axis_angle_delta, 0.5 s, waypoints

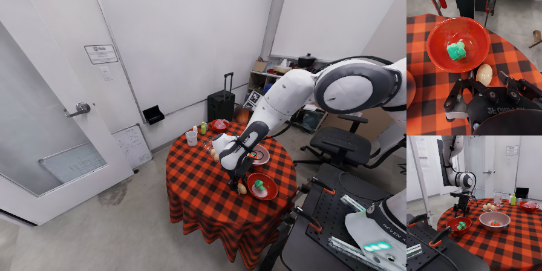R 442 103 31, -53 -6 -84, -12 99 0, 70. Camera 290 520 748, 58 -52 -63, -68 -73 -3

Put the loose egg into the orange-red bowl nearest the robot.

position: 0.0 -0.3 -1.3; rotation: -0.20 -0.98 -0.02 1.0; gripper: 3.0
